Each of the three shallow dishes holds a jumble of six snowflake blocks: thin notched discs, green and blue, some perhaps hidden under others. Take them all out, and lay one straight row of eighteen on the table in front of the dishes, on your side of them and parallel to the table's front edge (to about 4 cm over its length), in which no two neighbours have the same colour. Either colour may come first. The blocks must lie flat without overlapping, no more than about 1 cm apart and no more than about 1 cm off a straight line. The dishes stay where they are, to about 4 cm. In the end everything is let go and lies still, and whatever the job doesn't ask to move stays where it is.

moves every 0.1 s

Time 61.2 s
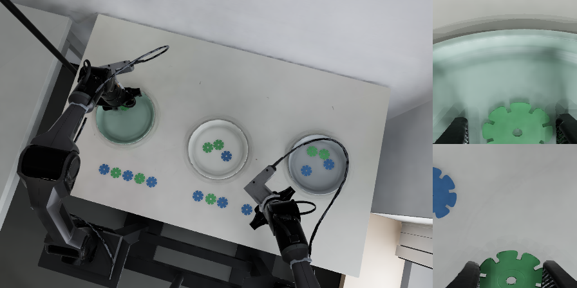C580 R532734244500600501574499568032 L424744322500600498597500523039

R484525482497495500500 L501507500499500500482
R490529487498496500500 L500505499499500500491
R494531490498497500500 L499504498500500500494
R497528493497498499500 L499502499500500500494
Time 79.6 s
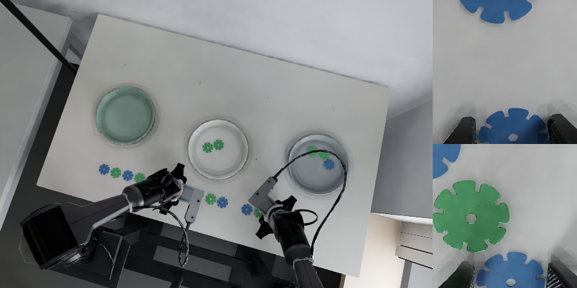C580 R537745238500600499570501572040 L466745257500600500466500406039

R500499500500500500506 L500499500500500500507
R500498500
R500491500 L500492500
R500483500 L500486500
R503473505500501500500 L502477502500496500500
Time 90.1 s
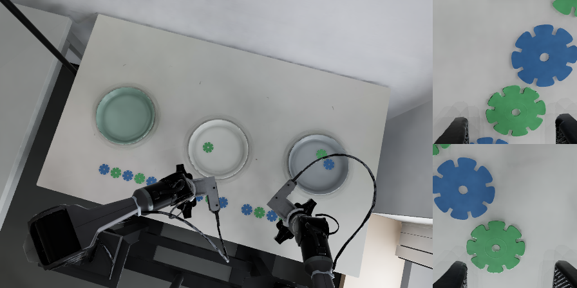C580 R549738237500600500569500572043 L475738256499600500516500401042

R530480537500495500500 L509475526500505500500
R540488549500494499500 L513483539500506500500
R546491557499494499500 L516489547500506500500
R550491561500494499500 L518492552499506500500
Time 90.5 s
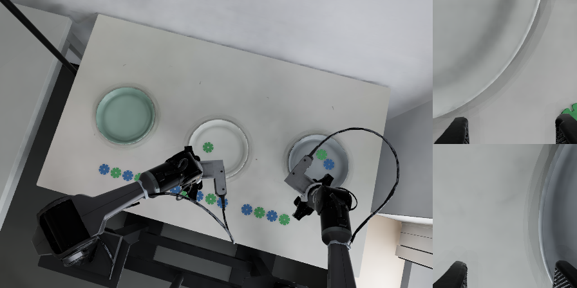C580 R562735254500600500565501576043 L480734270500600501509501400042

R551489561500494499500 L519491553499506500500
R546488554500494499500 L518490546499505500500
R541487547501494499500 L515490539499505500500
R531486534501495499500 L511490528499504499500
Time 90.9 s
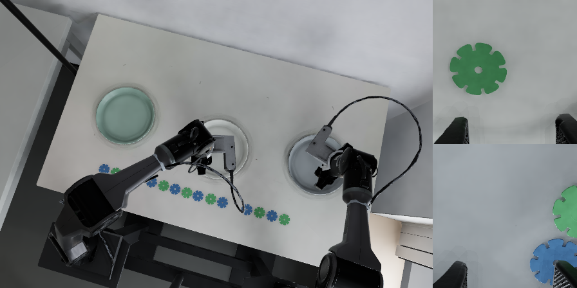C580 R576736273499600499561502579043 L486734286498600501503501400042

R524485524501495499500 L508489520499504499500
R514484512501497499500 L504489510
R508483505502498499500 L502488504
R505483501 L501488500
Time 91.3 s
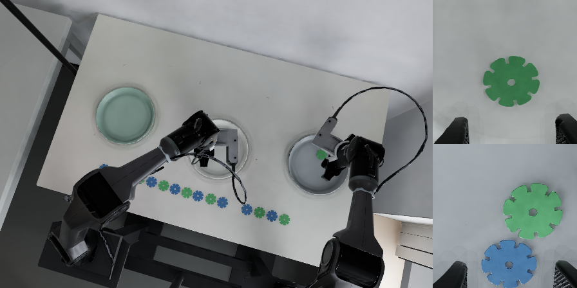C580 R579737277499600497559503581043 L488735290498600500499500400042

R505482501503499498500 L501488499
R505482501503499498500 L501488499
R505482501503500499500 L501488500
R504483501 L501488500
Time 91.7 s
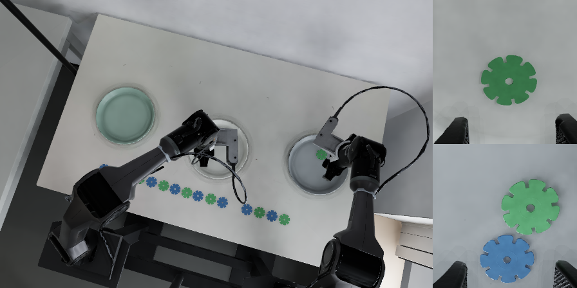C580 R580735277499600498559502581043 L488734289498600499500499400042

R503487501 L501490500
R501492501 L501493500
R500497500 L501497500
hold
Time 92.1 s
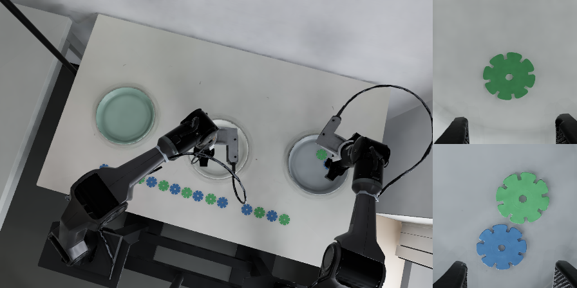C580 R580732277499600500559501581043 L488732289499600499500499400042

hold
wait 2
R500510499500489499500 L505509499
R501519497500479499500 L510517499
R501527497500476499500 L511526499
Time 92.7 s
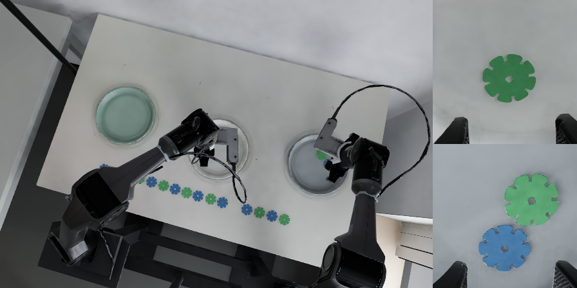C580 R580734276500600500548500588043 L488734289499600499500499400042

R501532498499479499500 L512533499
R500529499499488500500 L510529498
R499525498499495500500 L506523497
R499520498 L503518497
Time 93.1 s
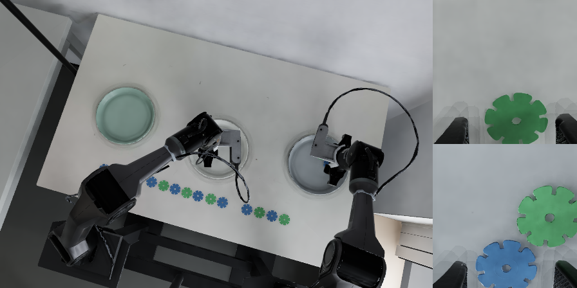C580 R581741276500600500535500594043 L490741290499600499499499400042

R499518498 L502516496
R499517498498500501500 L502515496
R499515497497500501500 L501514496499499501500
R499513497497500501500 L502512496
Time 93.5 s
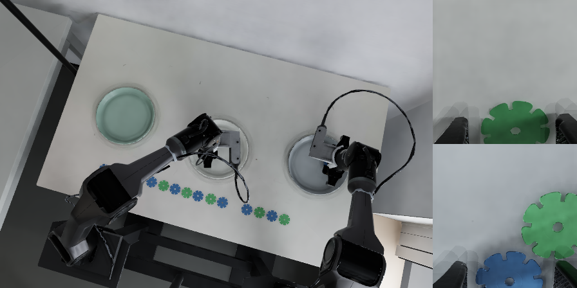C580 R581744276500600499535501594043 L490743290499600499500499400042

R499510498 L502510496
R500508499 L502508497
R500507500 L503508497
R500507500 L503508497
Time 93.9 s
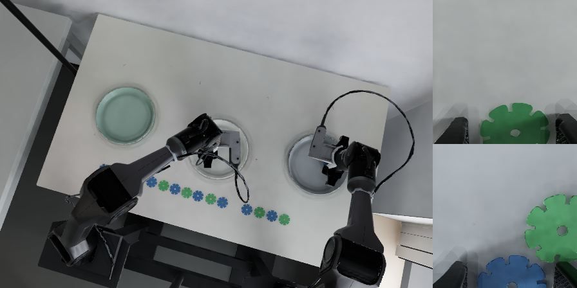C580 R581744275500600498535502594043 L490744290499600499500499400042

R500506500 L503508497
R499506499499500500482 L502507497499500501482
R499505499499500501482 L501507497499501501482
R499504497499500501492 L500505496499501501491
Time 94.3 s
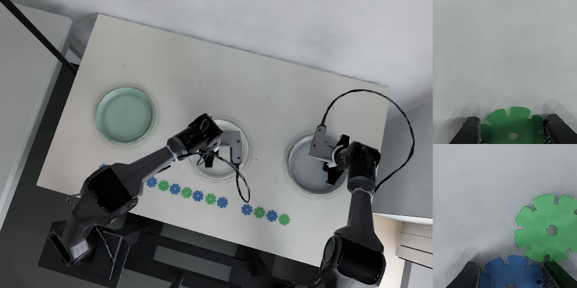C580 R581744277500600500535500594032 L491744290500600500501500400031

R498502496499500501494 L500504496500501501494
R499501497499500500494 L500502496500501500494
R499499498500500500494 L500501497500501500494
R499489498500500500504 L499491497500501500504
R499480498 L499482497
R499470498 L499472498
R500461500 L499462499
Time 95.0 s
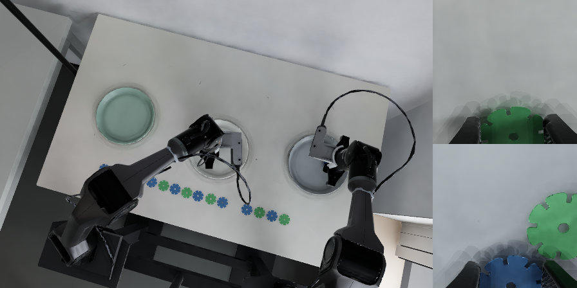C580 R580742275499600497535503594032 L491741289499600499500499400031

R501465503 L499466501
R501474503503500499500 L499476501
R501483502 L498485501
R501485502 L498489501
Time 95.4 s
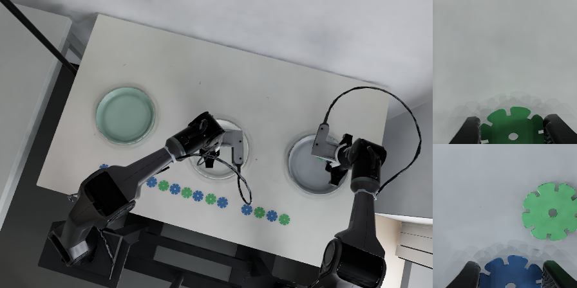C580 R580738275499600497535503594032 L491737289499600499500499400031

R501485502503500499500 L498489501
R501485502503500499500 L498489501
R501488502 L499490502
R501493502 L499493502
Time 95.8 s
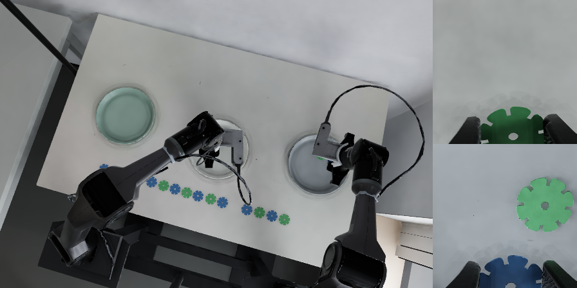C580 R581735276500600499535501594032 L491735289500600499500499400031

R500497501 L499497502
L499499501
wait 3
L500500498500495500500
L502501496500491500500
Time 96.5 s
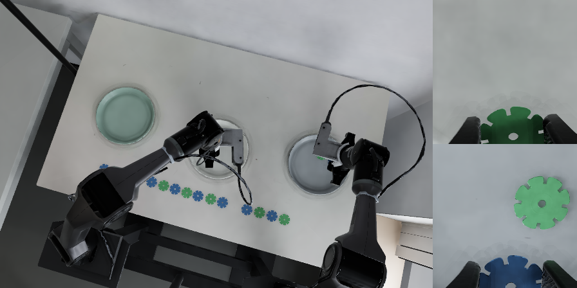C580 R581734276500600500535500594032 L491734289500600500503500400031

L503501492499485500500
L505502489499483500500
L507503484499480500500
L508504481499478500500
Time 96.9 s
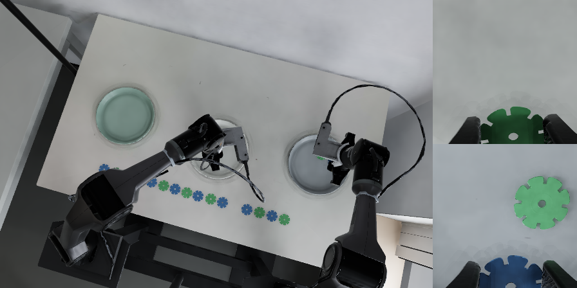C580 R581734276500600500535500594032 L493733285500600498523499403031

L510504478500475500500
L511505477500473500500
L513505475501471499500
L514505474501470499500
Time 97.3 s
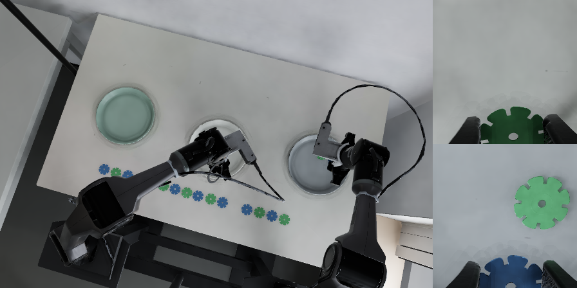C580 R581734276500600500535500594032 L495734278499600498549499413031

L514505472500469499500
L514505472500468499500
L514505472500467499500
L514505472501466500500
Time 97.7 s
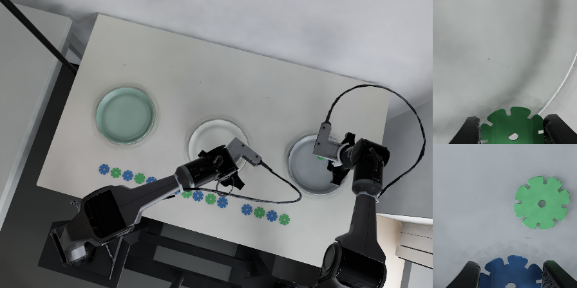C580 R581734276500600500535500594032 L500734267499600498580499441031

L514505472501466500500
L514506472500466500500
L513506473500467499500
L513506474500467500500
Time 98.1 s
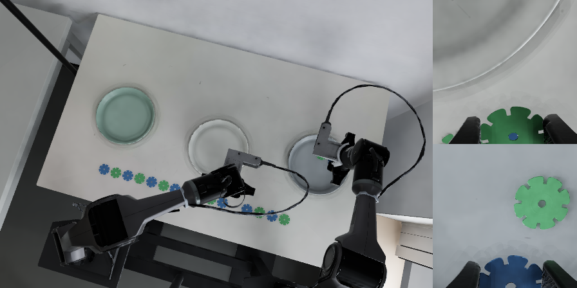C580 R581734276500600500535500594032 L504734258500600498597500476031

L512507476500468500500
L511507478501468500500
L510509482501470500500
L509510484501471501500
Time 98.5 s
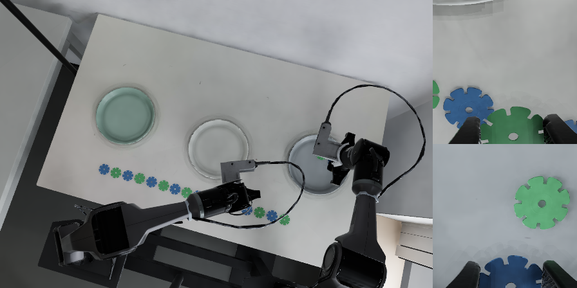C580 R581734276500600500535500594032 L507734250500600498599500513031

L509512487501473501500
L508514488500474501500
L505517489500477501500
L504518491501479501500
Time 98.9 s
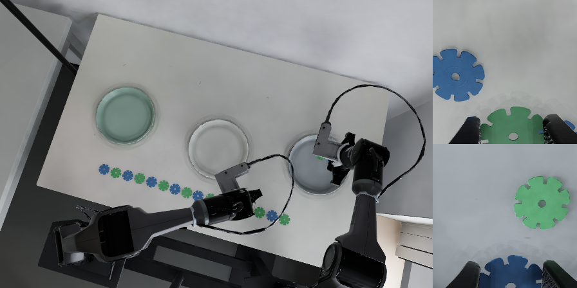C580 R581734276500600500535500594032 L510737246500600498591500542031

L503520493501483501500
L501522495501485501500
L500523498501491501500
L499523499501496501500
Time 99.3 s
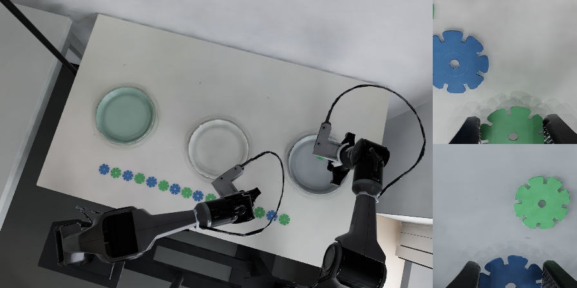C580 R581734276500600500535500594032 L511741245501600499582500557031

L499518499
L498513499
L498510499
L498509499
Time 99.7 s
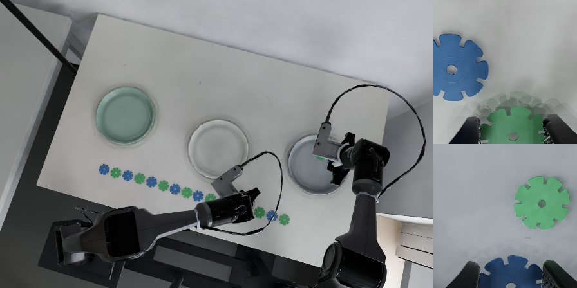C580 R581734276500600500535500594032 L511743245501600499581500558031

L498509499
L498509499
L498507499
L499505500
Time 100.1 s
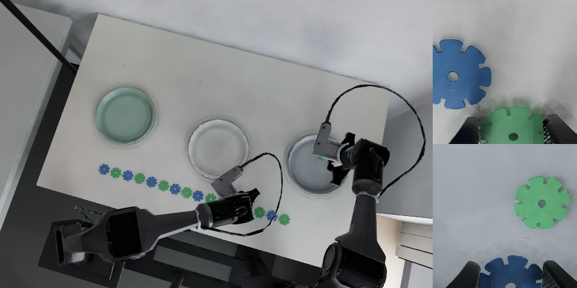C580 R581734276500600500535500594032 L510744245500600499582500557031

hold
hold
hold
hold
L500500500500500500514
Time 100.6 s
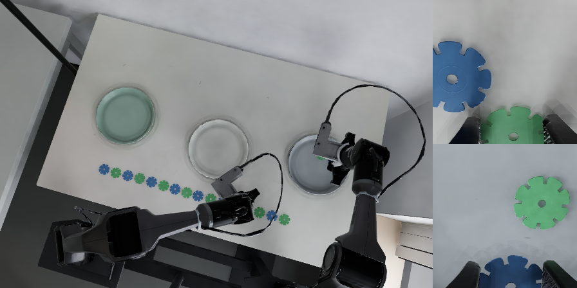C580 R581734276500600500535500594032 L510745245500600500582500557031

L500500500500500501512
L500499500500500501507
L500498500
L500493500
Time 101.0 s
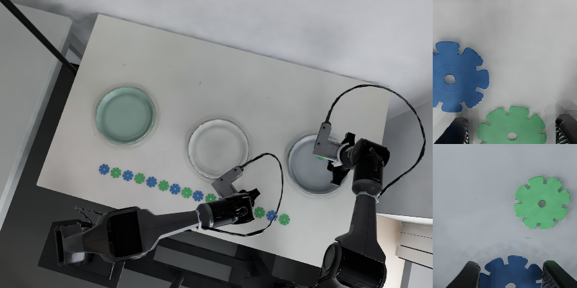C580 R581734276500600500535500594032 L510745245500600500582500557042

L499488500500501500500
L499485499500510501500
L499484499501519500500
L500482500501530500500
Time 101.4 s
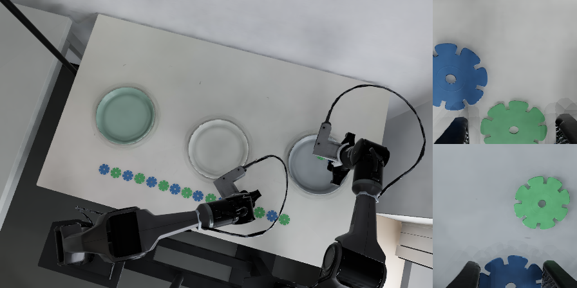C580 R581734276500600500535500594032 L510743245499600500588501547042

L500481500501537500500
L500480500501541500500
L500479499501542500500
L500479499501536499500
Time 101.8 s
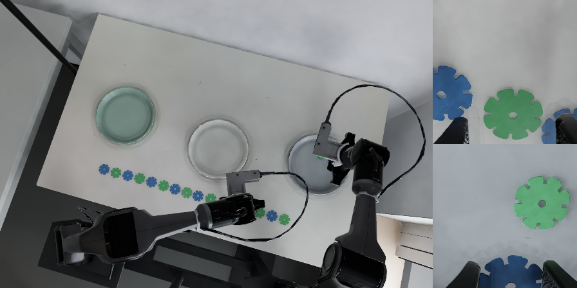C580 R581734276500600500535500594032 L510739245499600501600501504042

L500480499500531499500
L477458527504521492500
L454435555506513484500
L434427567511507479500
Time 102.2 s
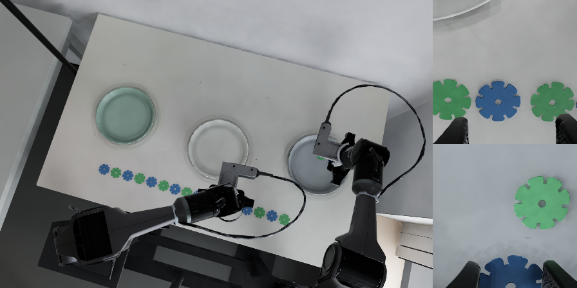C580 R581734276500600500535500594032 L500726255507600504598494480042

L427432566514504478500
L424447549518504480500
L425458537520504483500
L429470526522503486500
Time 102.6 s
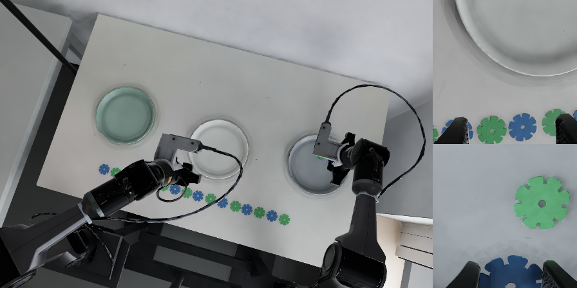C580 R581734276500600500535500594032 L471707270527594521594479473042

L433477520523502488500
L439486513524501491500
L443491510525500493500
L450497507525499495500
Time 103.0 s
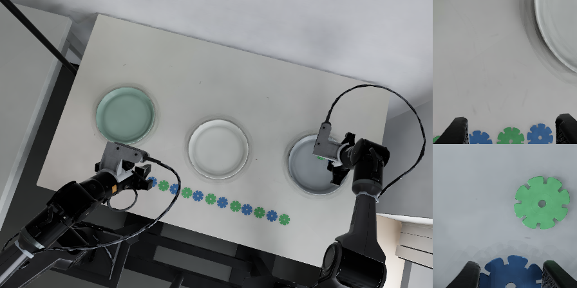C580 R581734276500600500535500594032 L447703271534584542592479467042

L455500506525499497500
L461503505524498499500
L465505506524497500500
L469506506523497502500
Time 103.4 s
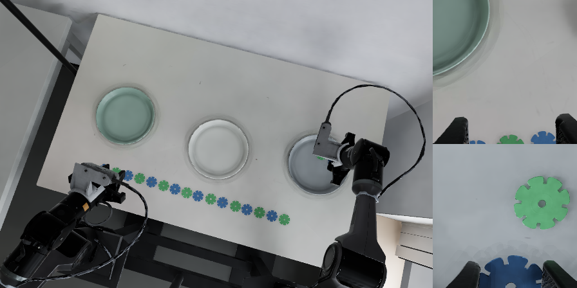C580 R581734276500600500535500594032 L431706268533572561593487465042

L472506507522497504500
L475506508521496504500
L477505508520496505500
L481504509519496505500
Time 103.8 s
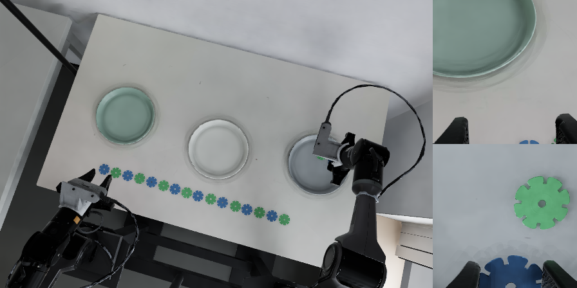C580 R581734276500600500535500594032 L422711266528561574594497467042

L483502509517496506500
L491496510513498504500
L498491511509499502500
L503488511506500500500
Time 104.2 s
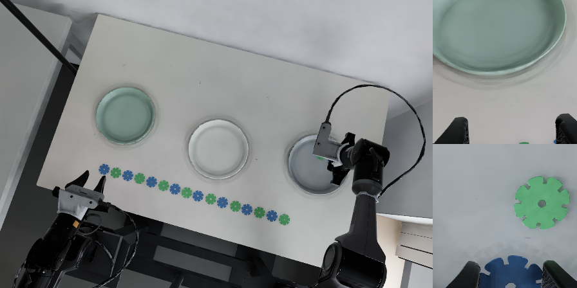C580 R581734276500600500535500594032 L417715266522554581595506471042

L505488511505500499500
L505488511505500499500
L505488511505500499500
L505489509504500498500
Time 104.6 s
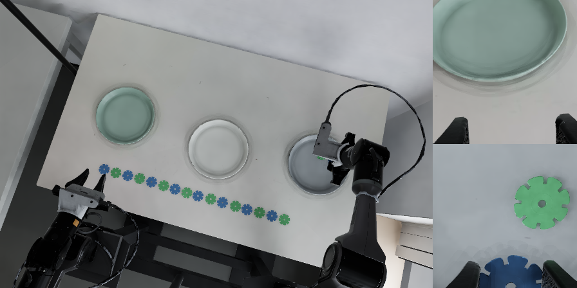C580 R581734276500600500535500594032 L417714267522553582595507470042

L504490507504500498500
L503492505503500499500
L502494503
L501496502
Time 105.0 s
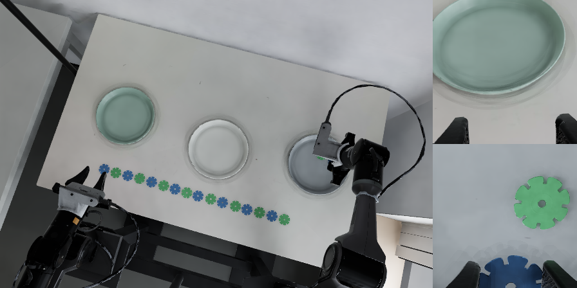C580 R581734276500600500535500594032 L418712268523550583595507470042

L500498500
hold
hold
hold
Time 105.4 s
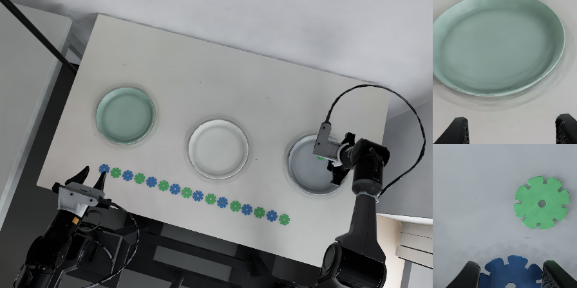C580 R581734276500600500535500594032 L418712268523550583595507470042

R495501492
R490502484
R481503469
R474505459
